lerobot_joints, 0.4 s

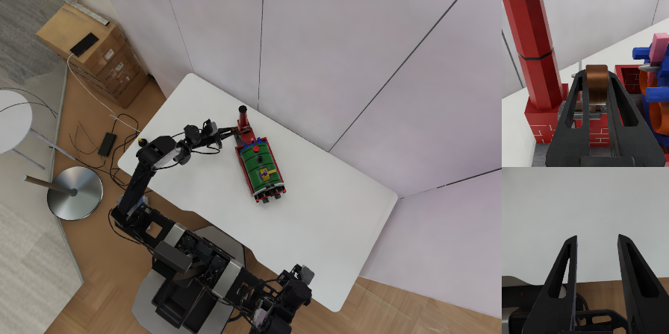R joints -3 57 -45 37 -1 1, 182 -343 271, 68 -5 -73, -7 -100 1, 29. L joints -10 140 -55 -80 -28 3, 524 157 166, 78 -62 -9, -62 -78 -2, 14. Camera 165 -159 1323, 22 14 -97, 53 -85 0
{"right_j1.pos": -2.9, "right_j2.pos": 56.6, "right_j3.pos": -44.7, "right_j4.pos": 36.8, "right_j5.pos": -0.7, "right_j6.pos": 0.9, "right_grip.pos": 30, "left_j1.pos": -9.9, "left_j2.pos": 140.0, "left_j3.pos": -55.2, "left_j4.pos": -79.6, "left_j5.pos": -28.3, "left_j6.pos": 2.6, "left_grip.pos": 14}

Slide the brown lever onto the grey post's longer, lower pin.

{"right_j1.pos": -2.9, "right_j2.pos": 56.6, "right_j3.pos": -44.7, "right_j4.pos": 36.8, "right_j5.pos": -0.7, "right_j6.pos": 0.9, "right_grip.pos": 31, "left_j1.pos": -9.5, "left_j2.pos": 141.4, "left_j3.pos": -52.8, "left_j4.pos": -84.7, "left_j5.pos": -29.4, "left_j6.pos": 1.1, "left_grip.pos": 0}
